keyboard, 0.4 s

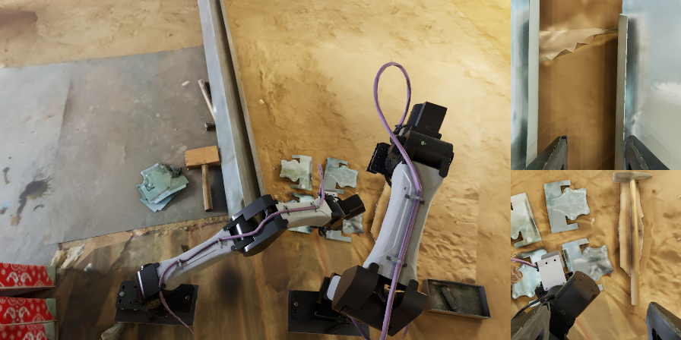R 321 623 392, 21 88 43, 90 -1 -43, 55. L 235 1003 421, 10 92 37, 99 -5 -13, 32. Camera 1023, 0 85 53, 100 0 0

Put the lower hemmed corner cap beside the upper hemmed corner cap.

L> a11 r58 s6 i1 l2 x1
